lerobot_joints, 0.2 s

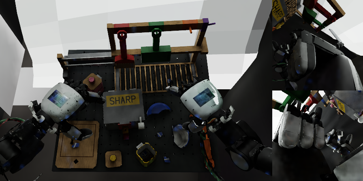R joints -45 -51 50 -173 -57 108, 441 -136 111, 0 79 -62, -79 -38 -48, 96, tips 43 142 76, 51 18 84, 28 80 14, 41 79 -2, 54 79 -14. L joints 39 -41 48 5 -42 43, 405 110 158, -18 -83 -54, 84 -41 36, 75, tips 36 -124 76, 37 -24 81, 23 -73 15, 37 -72 0, 53 -72 -12. Camera 147 -12 851, 43 0 -90, -4 -100 -2
{"right_j1.pos": -45.2, "right_j2.pos": -50.8, "right_j3.pos": 50.4, "right_j4.pos": -172.8, "right_j5.pos": -56.6, "right_j6.pos": 108.2, "right_grip.pos": 100, "right_thumb_x.pos": 42.8, "right_thumb_y.pos": 142.1, "right_thumb_z.pos": 75.9, "right_index_x.pos": 50.6, "right_index_y.pos": 18.4, "right_index_z.pos": 83.5, "right_middle_x.pos": 27.6, "right_middle_y.pos": 79.9, "right_middle_z.pos": 14.2, "right_ring_x.pos": 40.7, "right_ring_y.pos": 78.9, "right_ring_z.pos": -1.7, "right_little_x.pos": 54.2, "right_little_y.pos": 78.8, "right_little_z.pos": -14.0, "left_j1.pos": 38.6, "left_j2.pos": -41.3, "left_j3.pos": 48.4, "left_j4.pos": 5.1, "left_j5.pos": -42.1, "left_j6.pos": 42.6, "left_grip.pos": 75, "left_thumb_x.pos": 36.1, "left_thumb_y.pos": -124.5, "left_thumb_z.pos": 76.0, "left_index_x.pos": 36.5, "left_index_y.pos": -23.9, "left_index_z.pos": 80.6, "left_middle_x.pos": 23.3, "left_middle_y.pos": -72.7, "left_middle_z.pos": 15.0, "left_ring_x.pos": 37.5, "left_ring_y.pos": -72.4, "left_ring_z.pos": 0.4, "left_little_x.pos": 52.6, "left_little_y.pos": -72.2, "left_little_z.pos": -12.1}

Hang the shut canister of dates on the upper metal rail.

{"right_j1.pos": -45.2, "right_j2.pos": -50.8, "right_j3.pos": 50.4, "right_j4.pos": -172.8, "right_j5.pos": -56.6, "right_j6.pos": 108.2, "right_grip.pos": 100, "right_thumb_x.pos": 42.8, "right_thumb_y.pos": 142.1, "right_thumb_z.pos": 75.9, "right_index_x.pos": 50.6, "right_index_y.pos": 18.4, "right_index_z.pos": 83.5, "right_middle_x.pos": 27.6, "right_middle_y.pos": 79.9, "right_middle_z.pos": 14.2, "right_ring_x.pos": 40.7, "right_ring_y.pos": 78.9, "right_ring_z.pos": -1.7, "right_little_x.pos": 54.2, "right_little_y.pos": 78.8, "right_little_z.pos": -14.0, "left_j1.pos": 35.2, "left_j2.pos": -44.3, "left_j3.pos": 56.8, "left_j4.pos": 14.6, "left_j5.pos": -34.8, "left_j6.pos": 33.4, "left_grip.pos": 72, "left_thumb_x.pos": 36.1, "left_thumb_y.pos": -124.5, "left_thumb_z.pos": 76.0, "left_index_x.pos": 36.5, "left_index_y.pos": -23.9, "left_index_z.pos": 80.6, "left_middle_x.pos": 23.3, "left_middle_y.pos": -72.7, "left_middle_z.pos": 15.0, "left_ring_x.pos": 37.5, "left_ring_y.pos": -72.4, "left_ring_z.pos": 0.4, "left_little_x.pos": 52.6, "left_little_y.pos": -72.2, "left_little_z.pos": -12.1}
